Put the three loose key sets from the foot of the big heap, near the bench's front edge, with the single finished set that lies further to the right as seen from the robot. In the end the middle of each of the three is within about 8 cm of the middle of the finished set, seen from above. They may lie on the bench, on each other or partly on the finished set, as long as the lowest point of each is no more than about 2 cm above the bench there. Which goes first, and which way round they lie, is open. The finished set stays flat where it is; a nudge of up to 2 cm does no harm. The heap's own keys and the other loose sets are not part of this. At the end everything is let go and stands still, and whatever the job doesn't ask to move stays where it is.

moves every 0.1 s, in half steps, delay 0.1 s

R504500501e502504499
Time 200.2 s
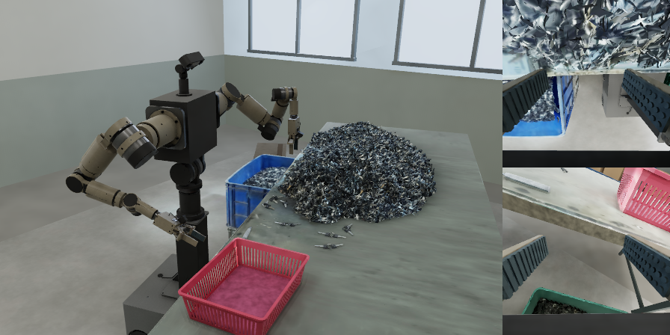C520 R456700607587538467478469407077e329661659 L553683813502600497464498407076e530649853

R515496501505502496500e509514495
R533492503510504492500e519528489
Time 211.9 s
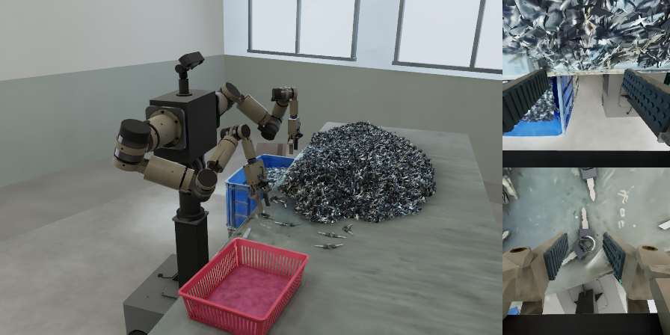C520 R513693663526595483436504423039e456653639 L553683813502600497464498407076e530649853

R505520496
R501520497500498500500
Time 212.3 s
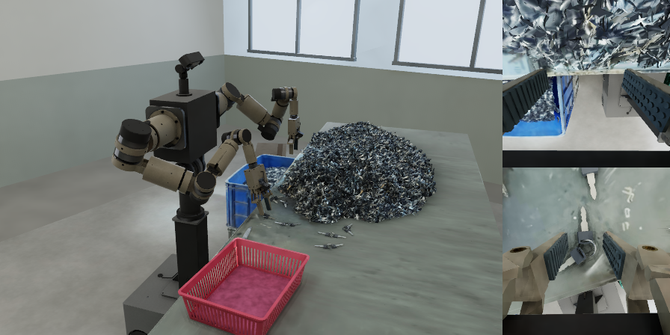C520 R514697663526595484437504422039e455655638 L553683813502600497464498407076e530649853

R500512500e493512509
R499508498e493512509
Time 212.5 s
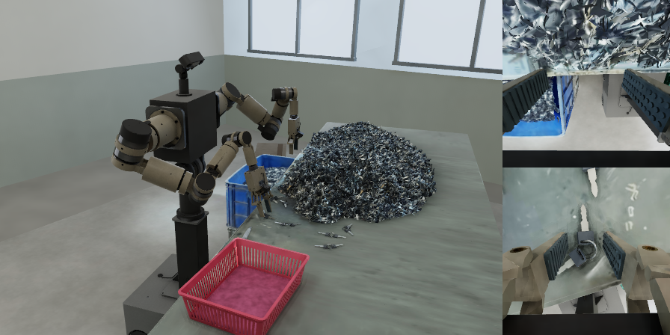C520 R514699663526595483437504422039e454657638 L553683813502600497464498407076e530649853

R498512501
R498508501500498500466
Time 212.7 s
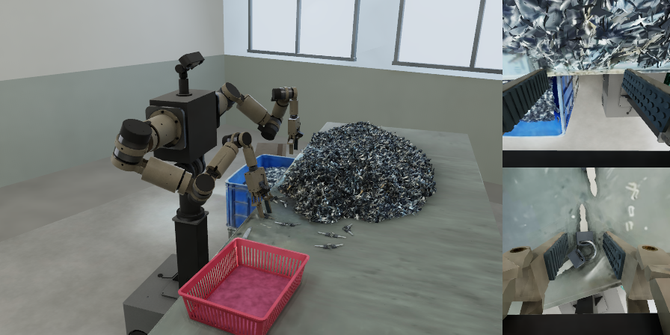C520 R514700663526595484437504422039e454658639 L553683813502600497464498407076e530649853

R500502500498498501466
R500500500498500501477
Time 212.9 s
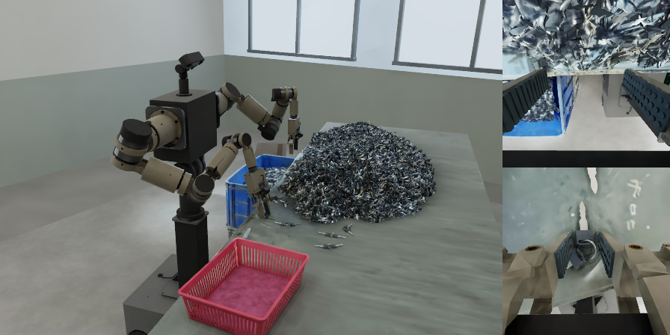C520 R514700663526595483438503422023e454658639 L553683813502600497464498407076e530649853

R500500500500500500483
R500500500500500500483
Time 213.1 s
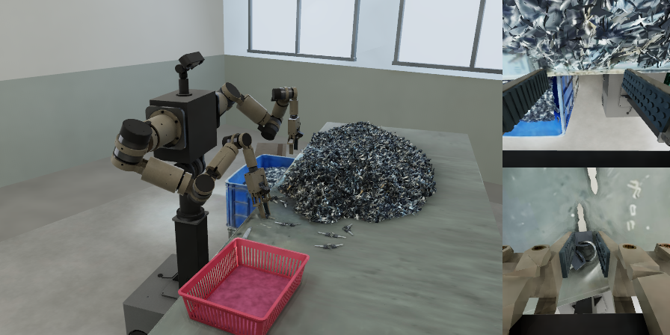C520 R514700663526595483438503422023e454658639 L553683813502600497464498407076e530649853

R500500500500500500483
R500490500
R500482500
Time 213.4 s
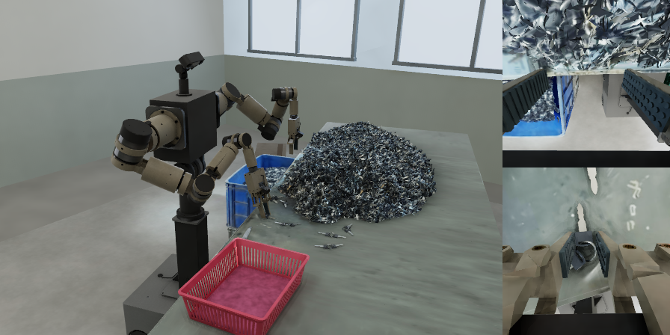C520 R514699662526595483438503422023e454657639 L553683813502600497464498407076e530649853

R504478499
R503474497
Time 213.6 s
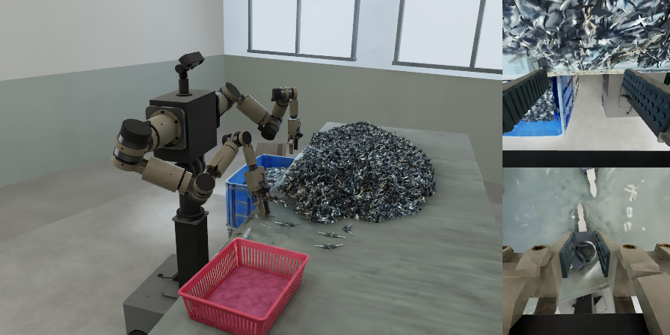C520 R514697662526595483438503422023e455656639 L553683813502600497464498407076e530649853

R504476492
R507478489
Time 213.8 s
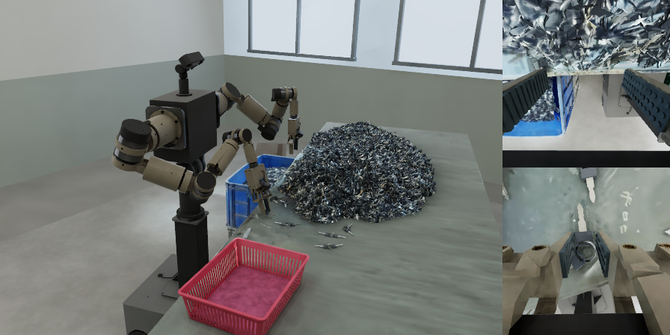C520 R514694662526595483438503422023e456654639 L553683813502600497464498407076e530649853

R504488492
R501498497
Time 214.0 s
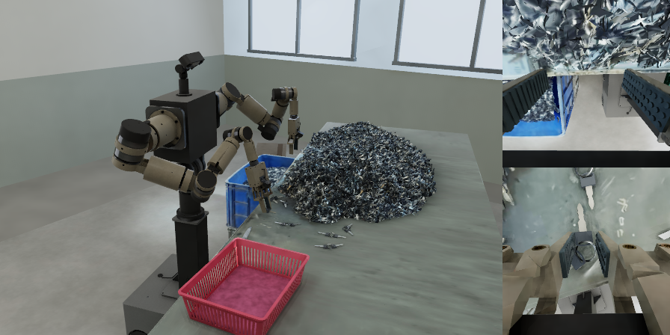C520 R515693661526595483438503422023e456653638 L553683813502600497464498407076e530649853

hold
hold
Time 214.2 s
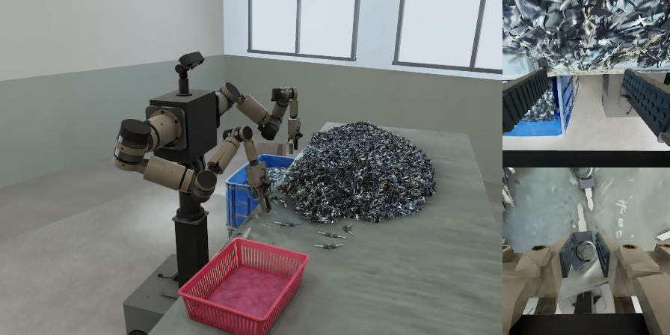C520 R515693661526595483438503422023e456653638 L553683813502600497464498407076e530649853

R503498497e499500498
R509498490502494499490e499502496
R518498479502488499490e497504491
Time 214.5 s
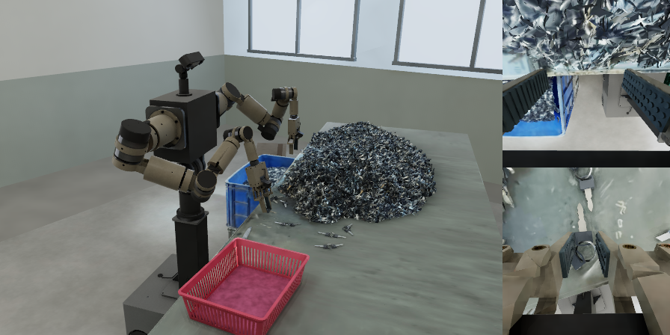C520 R516692660526595484439504421023e456654638 L553683813502600497464498407076e530649853

R523498469501484502490e498504488
R526496461501482502490e497506486
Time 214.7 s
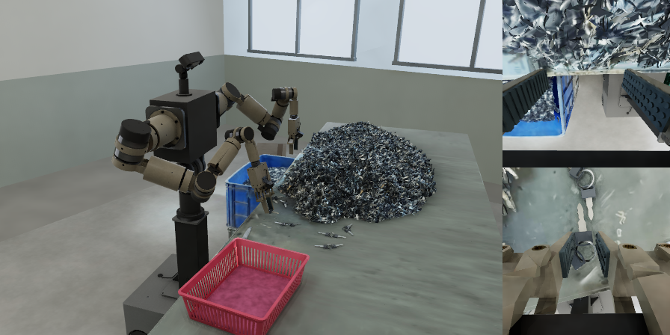C520 R518692656527595486445503417023e456654636 L553683813502600497464498407076e530649853

R528498454502480499490e495508485
R526500448502480499490e494510483
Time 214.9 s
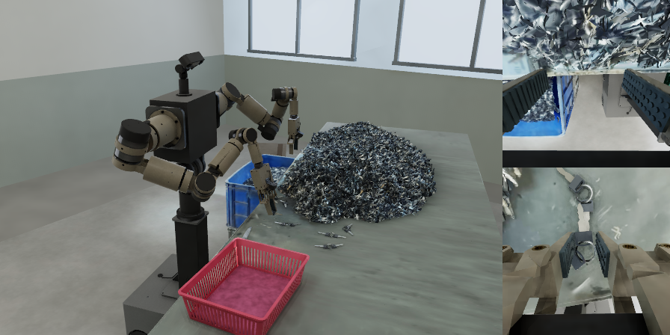C520 R522692651528595489452504412023e455655635 L553683813502600497464498407076e530649853

R522504448500480500490e494508483
R519504451497480499490e495508485
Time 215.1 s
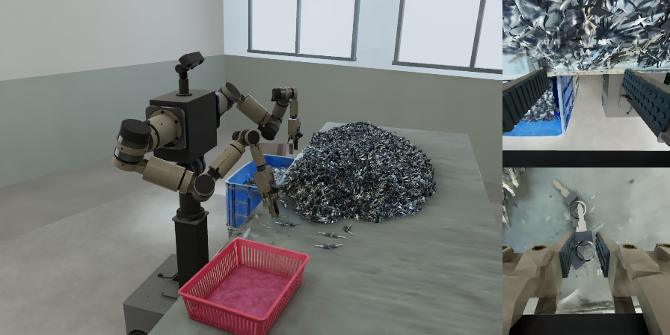C520 R524692645529595491459504409023e455656633 L553683813502600497464498407076e530649853

R514504457497484499490e496508489
R509504467500488500490e497506491
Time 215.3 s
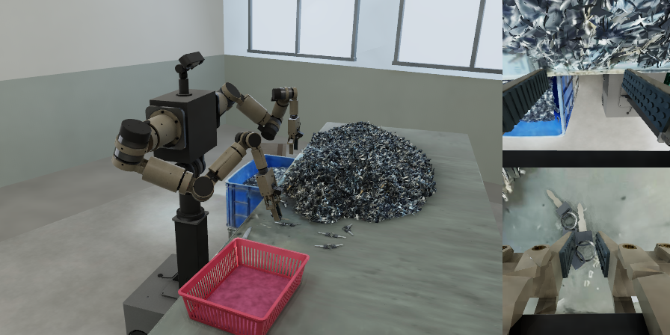C520 R526693640530595492466503406023e454657632 L553683813502600497464498407076e530649853

R504504482500494500490e498502494
R502502493e499500498
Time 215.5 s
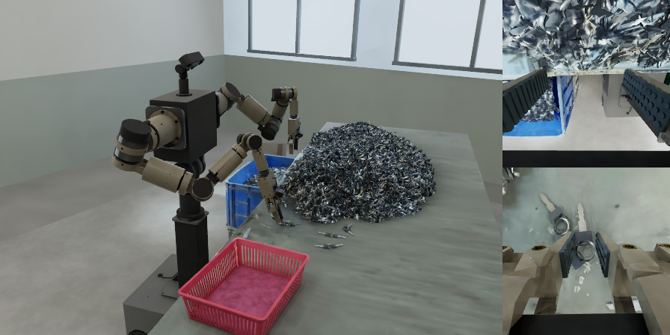C520 R527693638530595493468503405023e454657631 L553683813502600497464498407076e530649853

hold
hold
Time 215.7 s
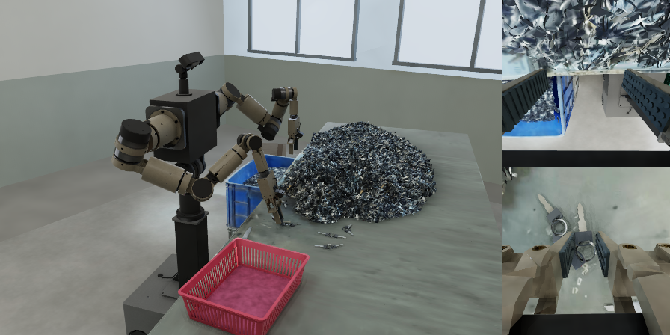C520 R527693638530595493468503405023e454657631 L553683813502600497464498407076e530649853

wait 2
R502508495
R506518487
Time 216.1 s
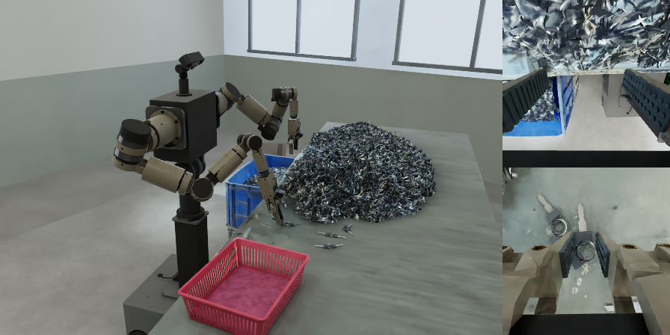C520 R527694638530595493468503405023e454657630 L553683813502600497464498407076e530649853

R503512490
R501512497
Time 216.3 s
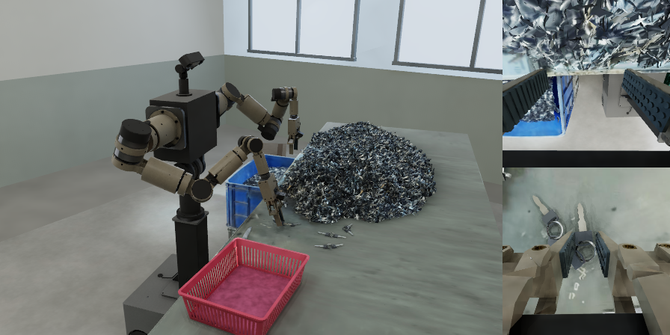C520 R527695636530595493468503405023e453658630 L553683813502600497464498407076e530649853

R501518497
R499516498
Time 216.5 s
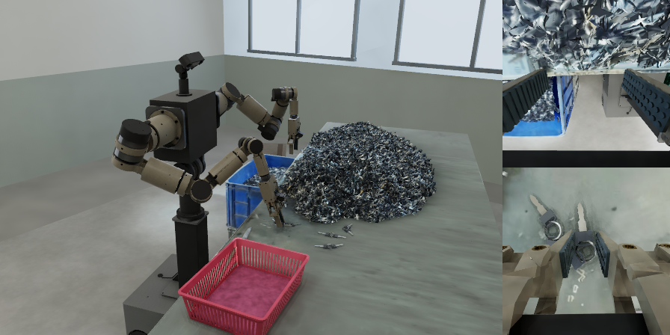C520 R528697636530595493468503405023e453659630 L553683813502600497464498407076e530649853

R499512498
R499510498
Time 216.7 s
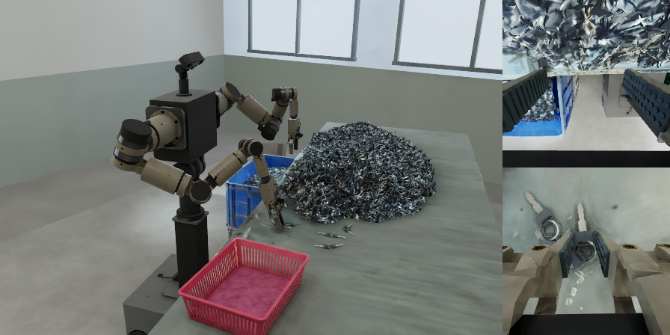C520 R528698636530595493468503405023e452660630 L553683813502600497464498407076e530649853

R500506500500500500514
R500500500500500500513
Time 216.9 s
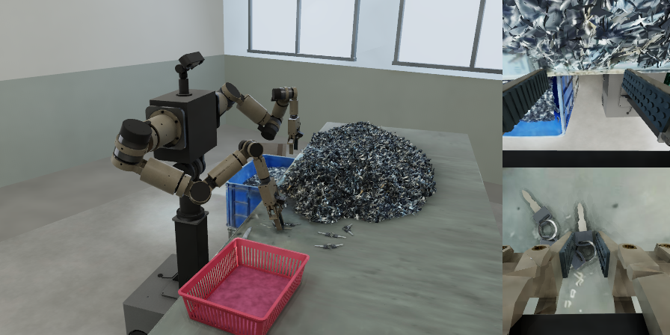C520 R528699636530595493468503405024e452660630 L553683813502600497464498407076e530649853

R500498500500500500510
hold
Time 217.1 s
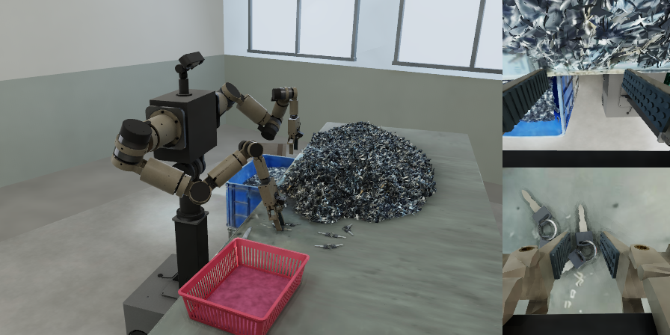C520 R528699636530595493468503405035e452660630 L553683813502600497464498407076e530649853

R500492500
R500484500
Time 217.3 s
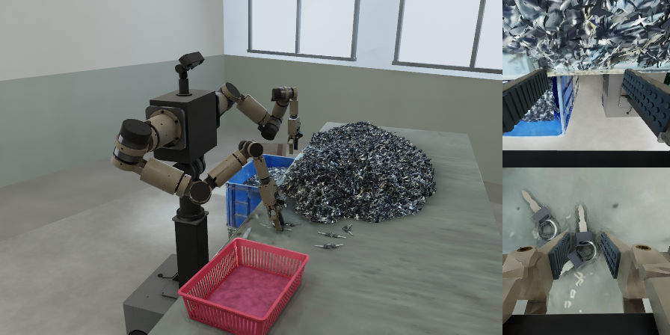C520 R528699636530595493468503405035e452659630 L553683813502600497464498407076e530649853

R501478504
R502474506
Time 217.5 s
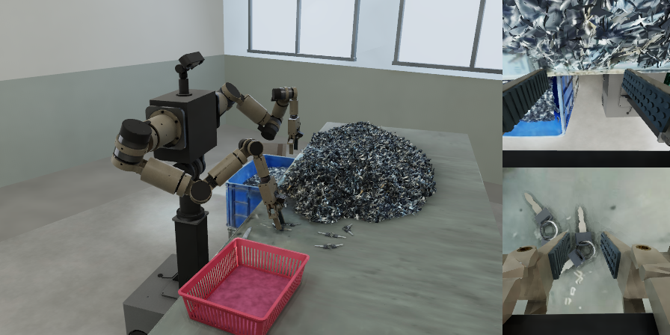C520 R528696636530595493468503405035e453658630 L553683813502600497464498407076e530649853

R501476510
R501478515
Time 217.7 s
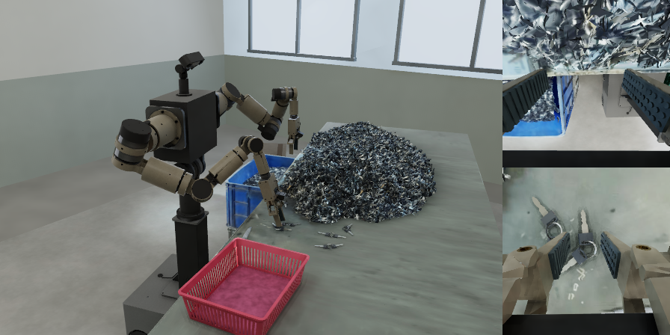C520 R528694637530595493468503405035e454657630 L553683813502600497464498407076e530649853

R501486508
R501496502
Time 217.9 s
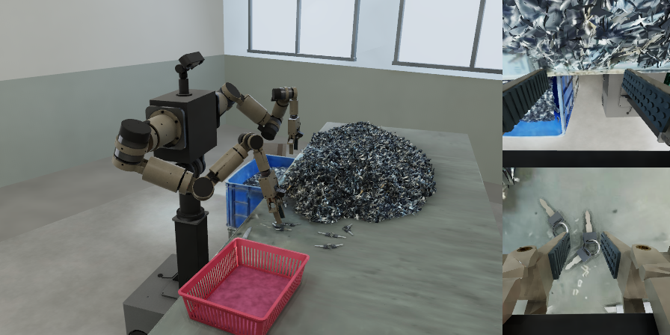C520 R528692638530595493468503405035e455656631 L553683813502600497464498407076e530649853

hold
hold
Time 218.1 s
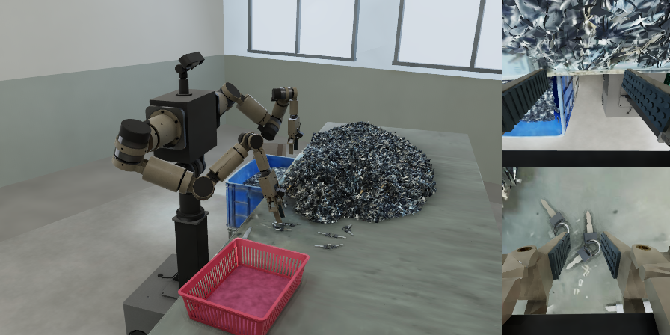C520 R528692638530595493468503405035e455656631 L553683813502600497464498407076e530649853

R508498523499488498500e503496503
R527492582499460492500e507490513
R535486647497430486500e510486522
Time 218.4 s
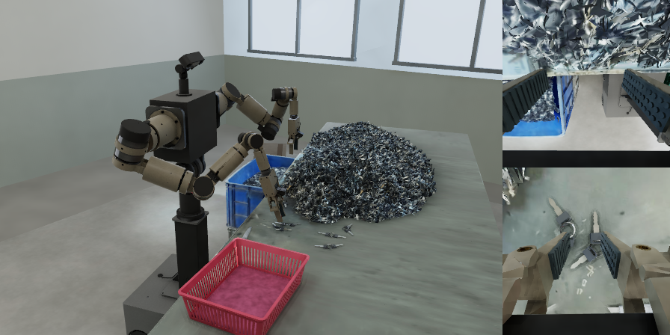C520 R531691647534594498482504402035e455655632 L553683813502600497464498407076e530649853

R525488689497412484500e512482528
R504494696497412484500e511482530
